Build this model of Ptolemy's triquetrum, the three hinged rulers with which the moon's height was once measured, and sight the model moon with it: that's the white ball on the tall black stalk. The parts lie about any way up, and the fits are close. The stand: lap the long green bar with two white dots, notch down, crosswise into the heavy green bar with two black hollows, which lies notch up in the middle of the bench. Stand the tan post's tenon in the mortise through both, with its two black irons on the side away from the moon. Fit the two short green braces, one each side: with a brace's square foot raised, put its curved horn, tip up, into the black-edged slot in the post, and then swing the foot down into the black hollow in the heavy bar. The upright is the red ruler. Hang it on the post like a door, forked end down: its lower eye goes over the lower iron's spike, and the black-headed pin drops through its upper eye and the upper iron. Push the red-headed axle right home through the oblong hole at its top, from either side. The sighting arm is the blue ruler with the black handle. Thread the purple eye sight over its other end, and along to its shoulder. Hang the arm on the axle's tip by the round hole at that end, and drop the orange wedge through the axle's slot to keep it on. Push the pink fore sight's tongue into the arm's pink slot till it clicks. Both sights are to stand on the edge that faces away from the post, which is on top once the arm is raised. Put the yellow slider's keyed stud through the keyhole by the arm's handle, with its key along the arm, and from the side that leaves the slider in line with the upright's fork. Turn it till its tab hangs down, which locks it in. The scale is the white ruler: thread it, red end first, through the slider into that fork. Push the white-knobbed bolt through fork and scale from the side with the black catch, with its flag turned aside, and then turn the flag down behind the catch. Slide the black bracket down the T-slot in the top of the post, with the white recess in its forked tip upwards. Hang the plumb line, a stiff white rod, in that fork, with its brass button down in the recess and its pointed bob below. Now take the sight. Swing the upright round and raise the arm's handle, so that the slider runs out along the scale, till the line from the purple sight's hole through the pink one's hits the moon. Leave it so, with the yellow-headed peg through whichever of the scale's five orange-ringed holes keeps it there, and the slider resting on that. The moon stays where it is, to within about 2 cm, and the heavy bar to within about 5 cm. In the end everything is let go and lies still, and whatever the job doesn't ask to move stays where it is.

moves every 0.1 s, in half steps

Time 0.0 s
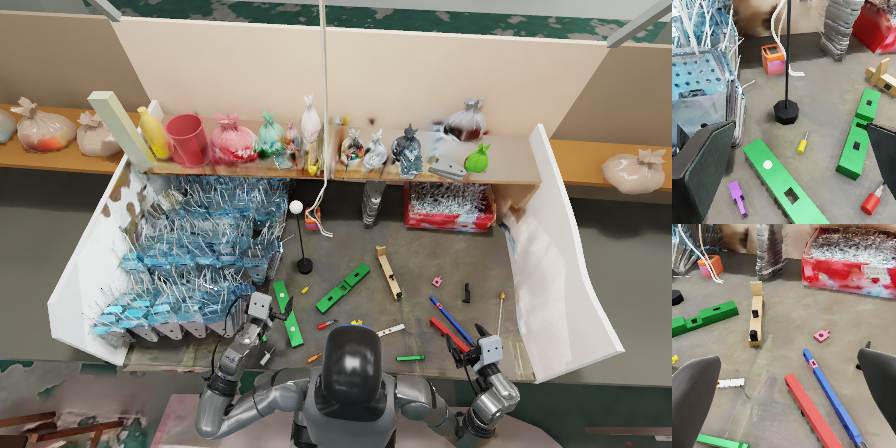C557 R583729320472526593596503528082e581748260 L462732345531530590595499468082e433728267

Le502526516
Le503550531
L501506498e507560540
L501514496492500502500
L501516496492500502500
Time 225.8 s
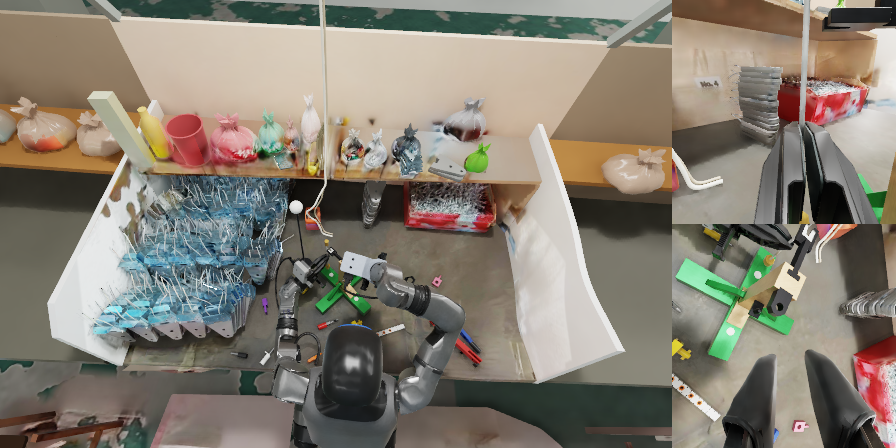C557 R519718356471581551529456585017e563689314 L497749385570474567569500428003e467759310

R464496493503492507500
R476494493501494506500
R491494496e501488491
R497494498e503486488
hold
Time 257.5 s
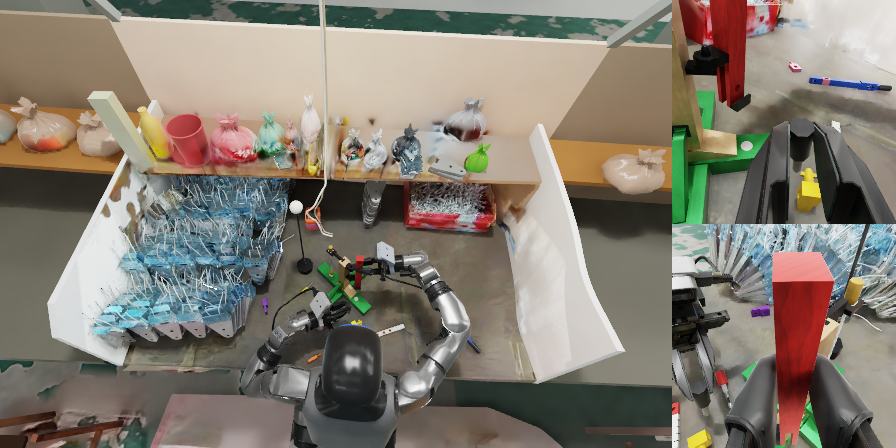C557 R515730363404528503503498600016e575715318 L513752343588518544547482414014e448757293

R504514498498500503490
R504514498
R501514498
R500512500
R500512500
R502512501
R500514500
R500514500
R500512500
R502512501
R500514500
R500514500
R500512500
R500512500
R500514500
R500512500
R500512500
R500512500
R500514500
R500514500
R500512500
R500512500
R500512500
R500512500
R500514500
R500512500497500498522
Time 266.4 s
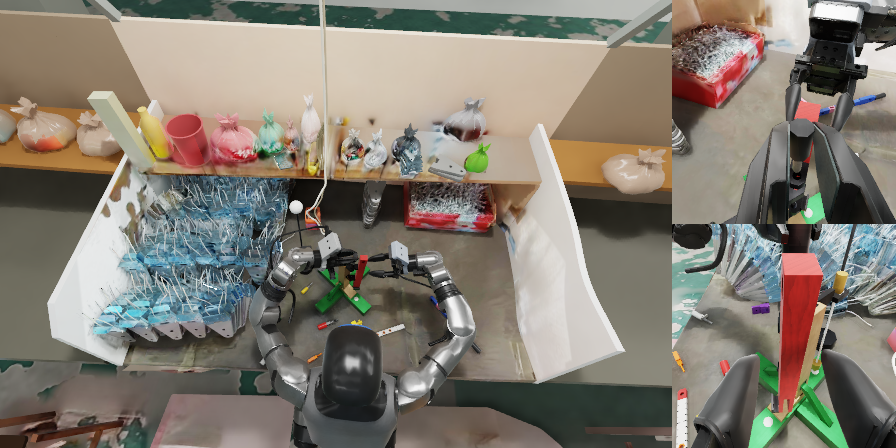C557 R523728363403526504503498600037e577715315 L517716365592529524525501403014e455724327

L498510499
L499508497
L499508497
L499508497
L501506498
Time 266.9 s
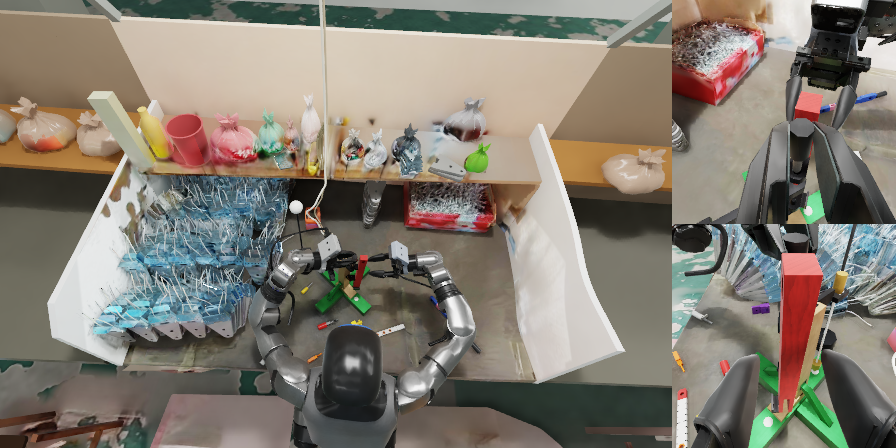C557 R523728363403526504503498600037e577715315 L517718365592529524525500403014e454726327

L500506500
L498508499
L498508499
L498506499
hold
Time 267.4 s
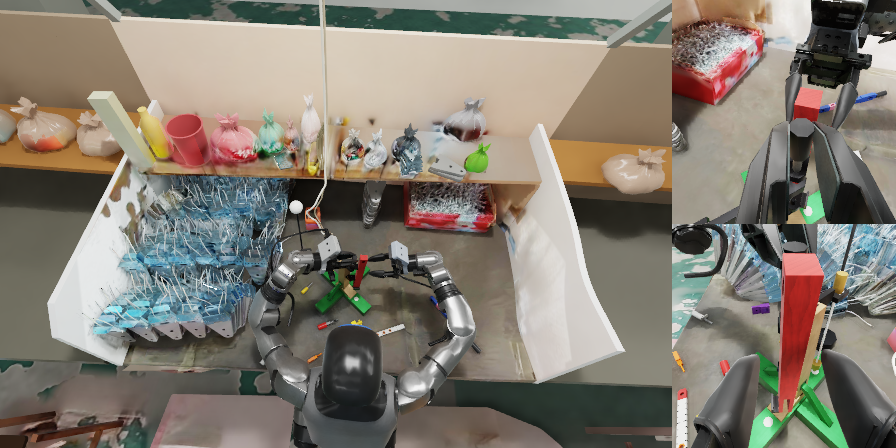C557 R523728363403526504503498600037e577715315 L517719365593529524525500403014e454727326

hold
hold
hold
hold
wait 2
L496498499502498494490
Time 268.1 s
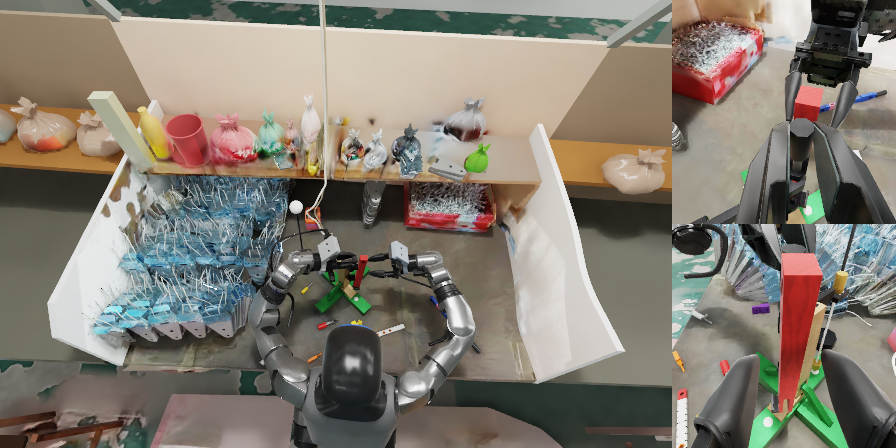C557 R523728363403526504503498600037e577715315 L517719365593529524525500403014e454727326

L492498497503500488490
L491496496504500491490
L493494496
L496494495
L499498497
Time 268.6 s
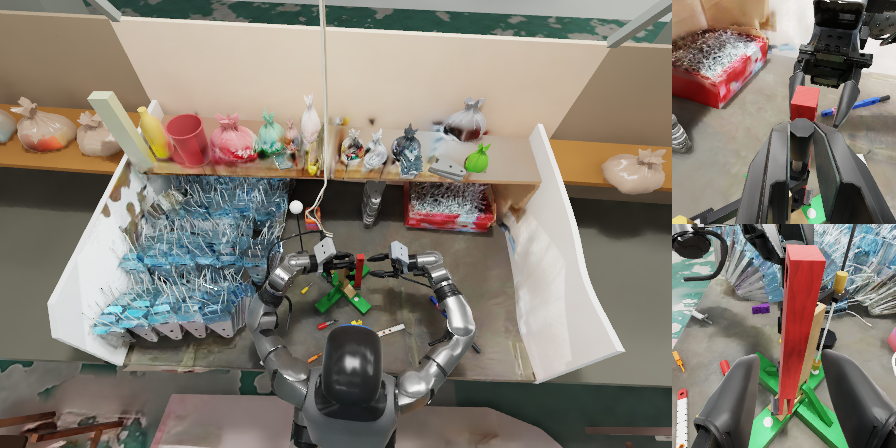C557 R523728363403526504503498600037e577715315 L515719365593525526527501404014e452729325

L499498497
L502500497
hold
L502502497
L502504497
L502506497
L504504498
L505502496
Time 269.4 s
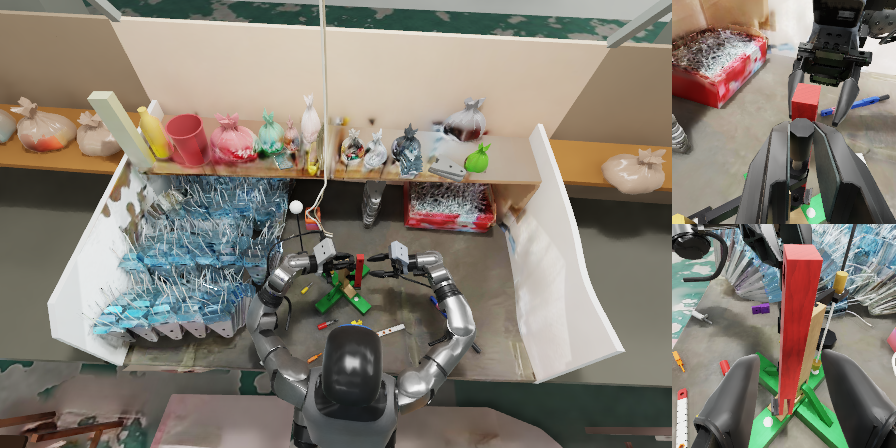C557 R523728363403526504503498600037e577715315 L515720365593524526526501404014e452730324

L503502495
L502504497
L499504497
hold
L500502500
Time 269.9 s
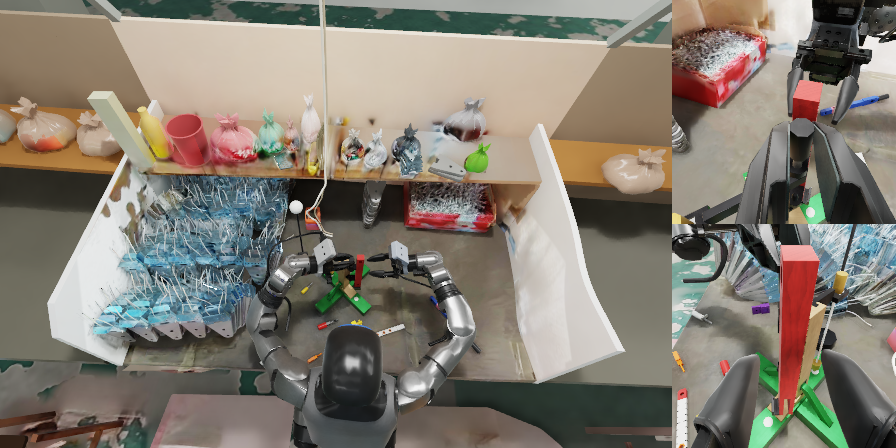C557 R523728363403526504503498600037e577715315 L515720365594524526526501404014e452730324

hold
L502502501
L502504501
L502506501
L503510499
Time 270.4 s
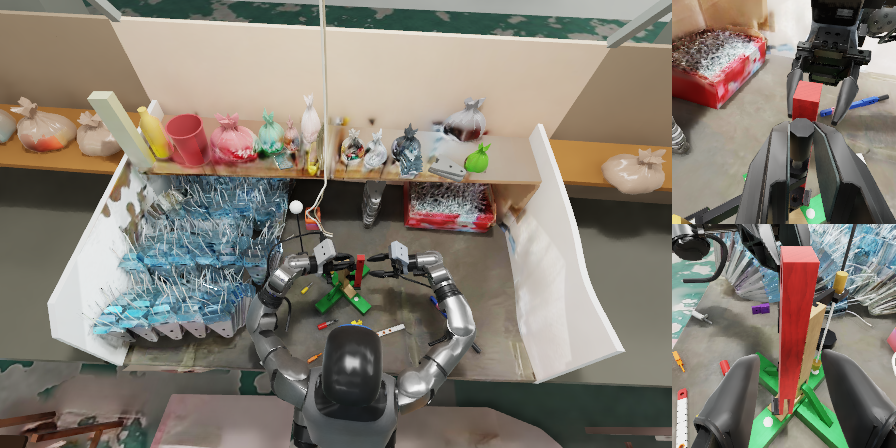C557 R523728363403526504503498600037e577715315 L515721365594524526526501403014e452730324

L503516499
L503516499
L503516499
L503518499
L501516498
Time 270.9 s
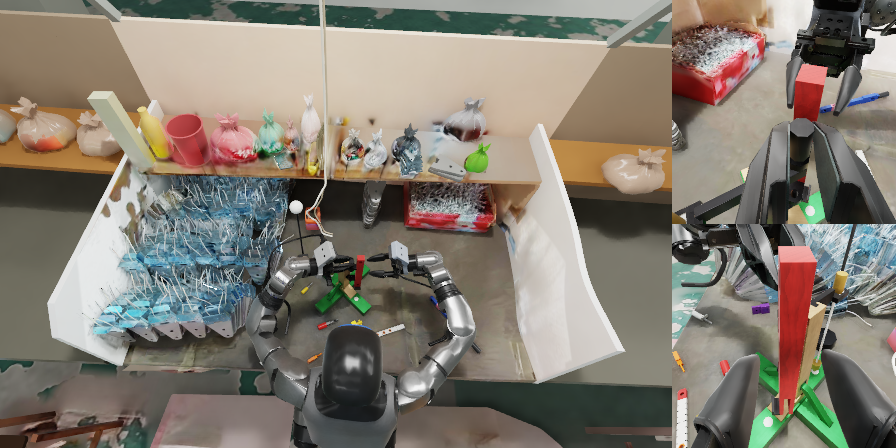C557 R523728363403526504503498600037e577715315 L515724364594524525526501403014e452732323

L503512499
L503508499
L503506499
L501506498
L501506498
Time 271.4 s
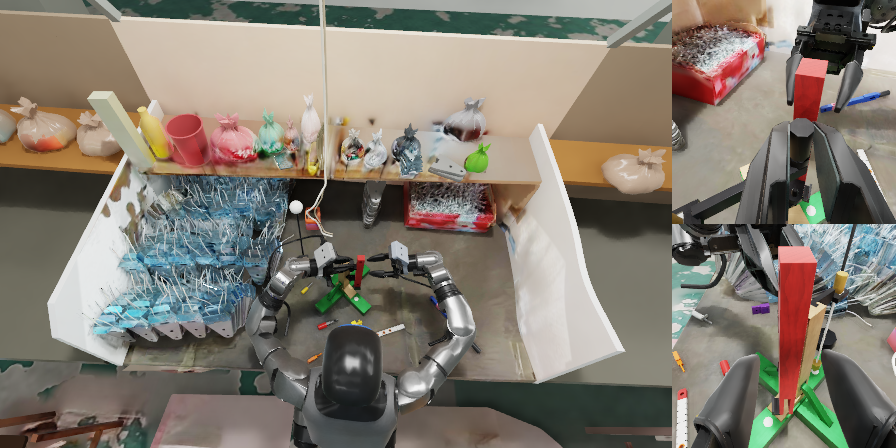C557 R523728363403526504503498600037e577715315 L515725364594523525526501403014e451733323

L501504498
L501504498
L501506498
L501506498
L501504498
L501504498
L501506498
L501506498
L501504498
L501504498
L501506498
L501506498
L501506498
L501504498
L501504498
L501504498
L501506498
L501506498
L501504498
L500504500
L500504500
L500504500
L502504501497500501522
L502504501497500501522
L502502501497500501517
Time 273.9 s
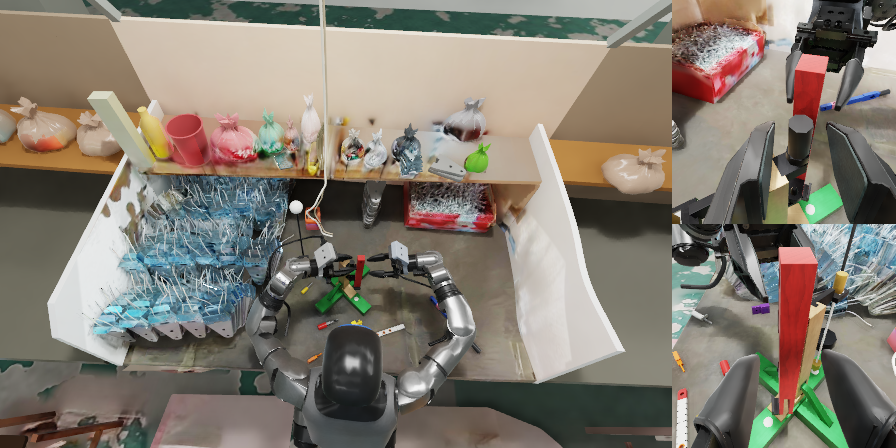C557 R523728363403526504503498600037e577715315 L515725364594524525526501403033e451733323

hold
hold
hold
hold
L489496498
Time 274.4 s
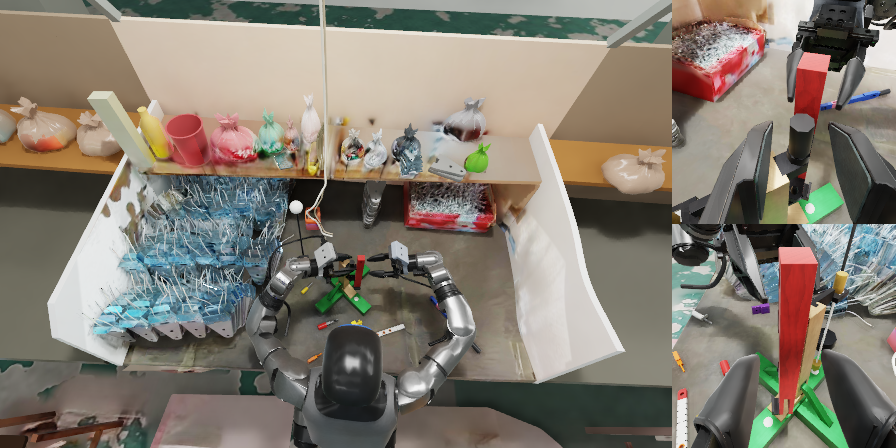C557 R523728363403526504503498600037e577715315 L515725365594525525526500403035e452733323

L479494496
L456486487
L441482477
L427494469501500498493
L423506464501502498493
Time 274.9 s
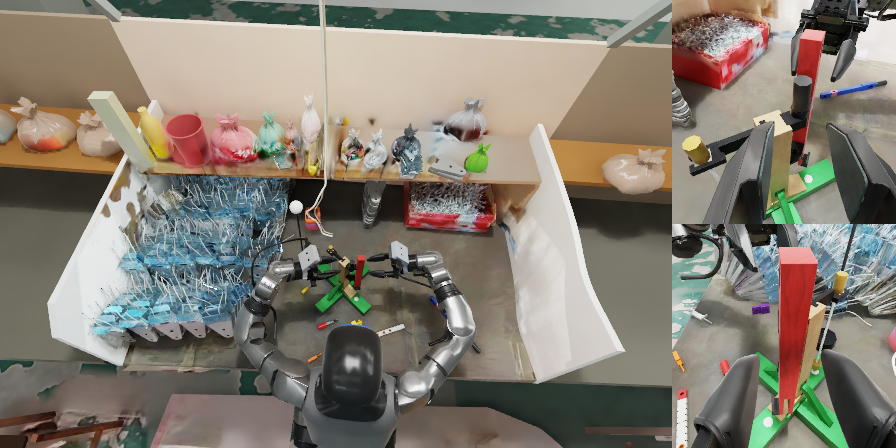C557 R523728363403526504503498600037e577715315 L503726361593526527528499404031e444732316

L432534458503502499495
L442552454
L452576449504498501500
L454586450508496503500
L457596445508492506500
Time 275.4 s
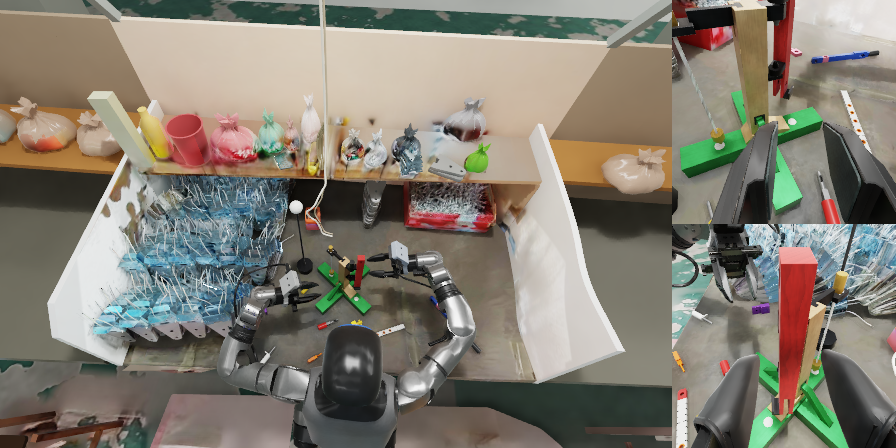C557 R523728363403526504503498600037e577715315 L490745350592528527530494405028e436740296

L458602441508490506500
L459598439509490508500
L460592440508490510500
L467580445505490511500
L469574449503490509500
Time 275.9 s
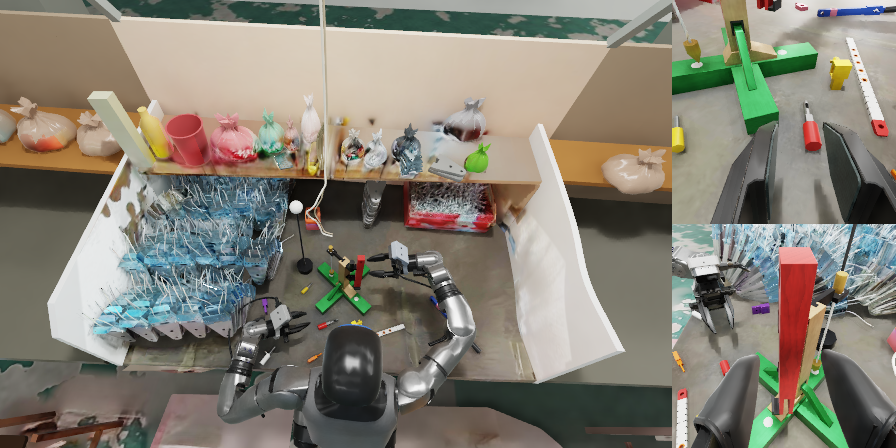C557 R523728363403526504503498600037e577715315 L481766337588531537540497408028e438747276

L475558457502492508500
L480550461500494507500
L489536469498496506500
L492526476
L497516483
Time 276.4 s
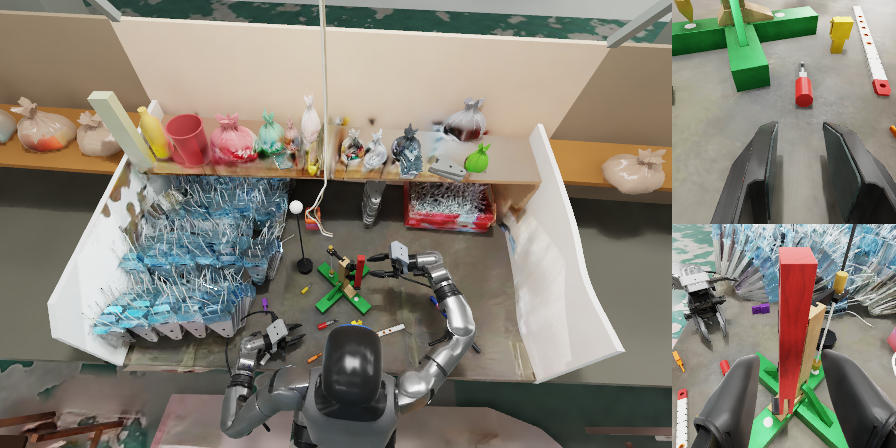C557 R523728363403526504503498600037e577715315 L478774332584534541544501410028e441748269

L499510487
L502506487
L501506488
L501506488
L501506488
L501506488
L501506488
L501506488
L502506489
L502506489
L501506488
L501506488
L501506488
L501506488
L501504488
L501504488
L502504489
L502504489
L502504489
L502504489
L501504488
